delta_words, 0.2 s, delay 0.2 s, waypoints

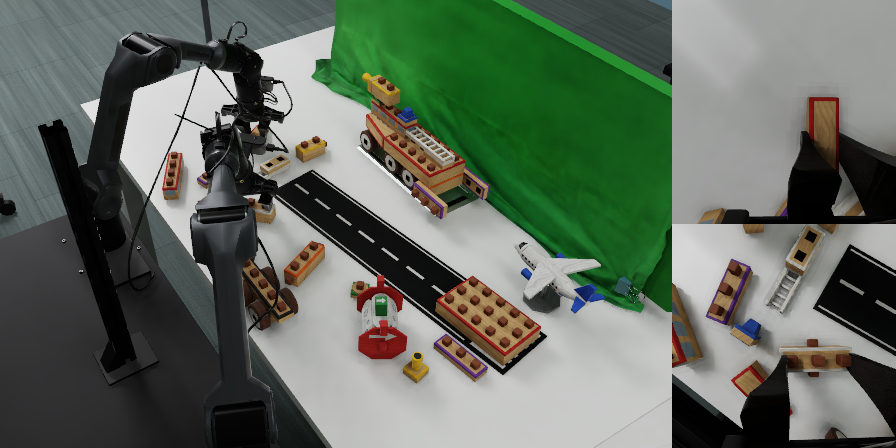R -177 948 1122, 11 93 36, 95 0 -30, 77. L -187 977 1389, 3 99 15, 98 0 -22, 31. Camera 994, 0 67 74, 100 0 0

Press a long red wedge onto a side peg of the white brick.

R right 1 down 1 tipaway 0 close 42 L tipaway 0 close 31
